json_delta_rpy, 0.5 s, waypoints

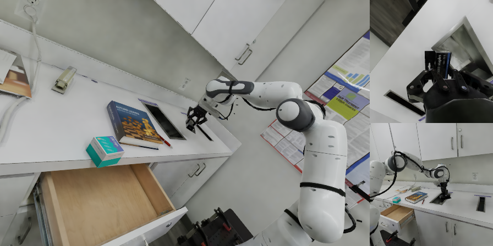R 680 -194 83, 1 0 -100, 70 71 0, 40. Camera 167 750 404, 48 -83 -30, -59 -56 58

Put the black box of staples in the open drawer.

{"arm": {"position": {"x": -8.4, "y": 1.8, "z": 6.0}, "rotation": {"roll": -0.2, "pitch": 0.6, "yaw": -0.5}, "grip": 0.00}}
